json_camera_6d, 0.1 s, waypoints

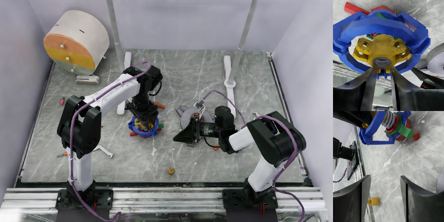R 47 100 970, -96 -6 27, 27 -8 96, 49. L -70 51 956, -1 54 84, 76 -55 36, 23. Camera 954, 4 -51 -86
{"right": {"position": [0.047, 0.100, 0.970], "rotation": [0.039, -0.995, -0.093, 0.273, -0.079, 0.959], "gripper": 0.049}, "left": {"position": [-0.070, 0.051, 0.956], "rotation": [-0.652, -0.643, 0.403, 0.759, -0.546, 0.356], "gripper": 0.023}}

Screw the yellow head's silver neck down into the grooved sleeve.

{"right": {"position": [0.048, 0.100, 0.971], "rotation": [0.037, -0.995, -0.095, 0.281, -0.081, 0.956], "gripper": 0.050}, "left": {"position": [-0.071, 0.055, 0.960], "rotation": [-0.652, -0.645, 0.399, 0.758, -0.544, 0.359], "gripper": 0.000}}
